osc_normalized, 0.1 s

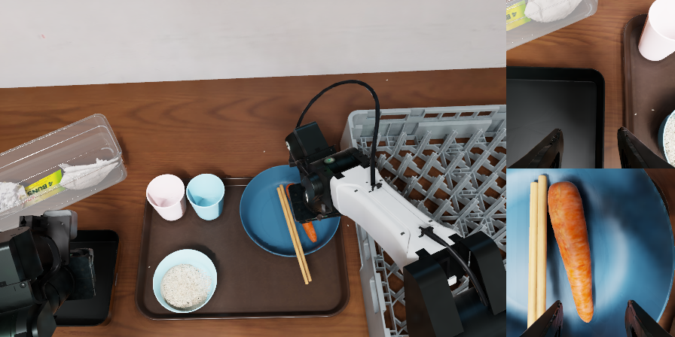R 364 -121 85, 25 1 -97, 15 -99 3, 38. L 250 281 180, 65 1 -76, 2 -100 0, 34. Camera 2 -7 879, 50 0 -87, -4 -100 -2

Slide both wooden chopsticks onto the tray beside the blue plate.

[-0.065, 0.038, 0.048, -0.010, 0.068, 0.003, 0.11, 0.000, 0.000, 0.000, 0.000, 0.000, 0.000, 0.24]
